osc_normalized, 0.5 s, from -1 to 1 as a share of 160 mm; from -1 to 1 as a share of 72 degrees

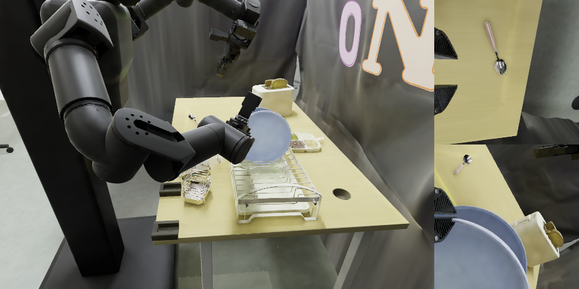R 424 19 199, 21 93 -32, 86 -33 -40, 4. L 380 416 299, -39 44 -81, 3 89 46, 32. Camera 269 -828 614, 7 86 -50, 100 -8 0

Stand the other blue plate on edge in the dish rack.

[0.002, -0.009, -0.024, -0.026, -0.003, 0.001, 1.00, 0.000, 0.000, 0.000, 0.000, 0.000, 0.000, 0.38]
